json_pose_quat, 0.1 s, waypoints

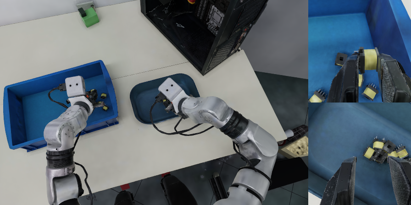R 368 -127 96, 57 25 -78, 52 -85 11, 27. L 452 118 109, 72 -23 -65, -15 -97 18, 16. Camera 118 -9 761, 35 -9 -93, -25 -97 0
{"right": {"position": [0.368, -0.127, 0.096], "rotation": [0.039, -0.904, -0.272, -0.328], "gripper": 0.027}, "left": {"position": [0.452, 0.118, 0.109], "rotation": [0.113, 0.908, -0.032, 0.402], "gripper": 0.016}}

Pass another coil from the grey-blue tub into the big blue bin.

{"right": {"position": [0.370, -0.150, 0.064], "rotation": [0.026, -0.963, -0.095, -0.250], "gripper": 0.028}, "left": {"position": [0.481, 0.158, 0.065], "rotation": [-0.006, 0.902, 0.007, 0.432], "gripper": 0.000}}
